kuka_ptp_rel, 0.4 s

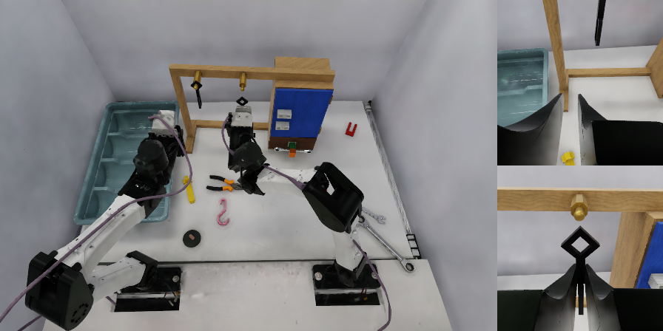R joints 51 114 73 69 51 -23, 433 9 302, 95 -6 29, -7 -100 2, 9. L joints -26 62 43 15 -20 -1, 365 200 287, 99 -9 -6, -9 -100 0, 17. Camera -167 10 942, 53 -2 -85, -2 -100 1

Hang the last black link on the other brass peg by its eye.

R: PTP_REL {A1 0.02, A2 0.04, A3 0.10, A4 0.15, A5 0.02, A6 -0.08}
R: GRIP(0.0)
L: GRIP(17.4)
